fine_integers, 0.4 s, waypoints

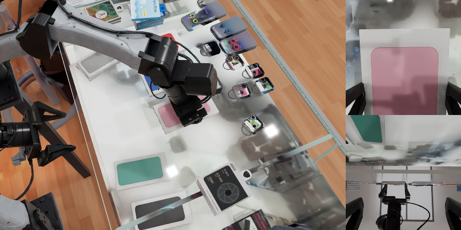R 124 -30 201, 83 -7 -56, 8 100 -1, 98. L 450 -96 172, 34 -2 -94, -7 -100 -1, 89. Camera 227 -425 874, 21 41 -89, 89 -46 0
12391,-3033,20124,756,21637,-591,9783,44952,-9580,17178,30883,-1144,5449,8946

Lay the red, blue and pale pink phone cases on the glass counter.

12382,-3036,20102,773,21636,-581,9820,45294,-9248,17035,30852,-1262,5374,7522
